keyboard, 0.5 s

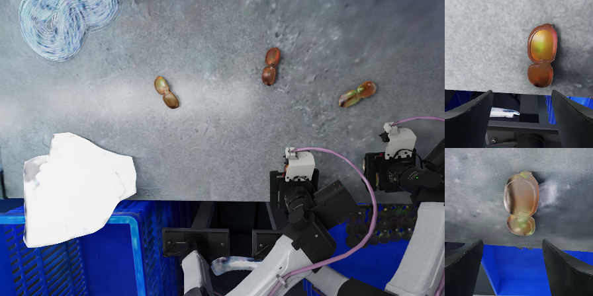R 381 697 -197, -2 100 0, 99 2 12, 67. L 132 673 -226, -4 97 22, 100 3 6, 67. Camera 761, -7 98 -17, 100 7 0

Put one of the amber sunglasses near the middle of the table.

R> x1 L> d6 f18 s1
